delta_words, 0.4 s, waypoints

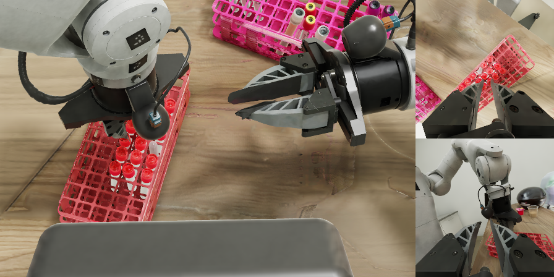R 44 600 334, -97 -1 -23, -22 29 93, 26. L -78 731 369, 1 100 0, -86 1 -51, 20. Camera 842, 1 90 44, 100 -1 0

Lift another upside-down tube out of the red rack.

R tipaway 0 L right 22 down 1 near 7 tipaway 0 close 1
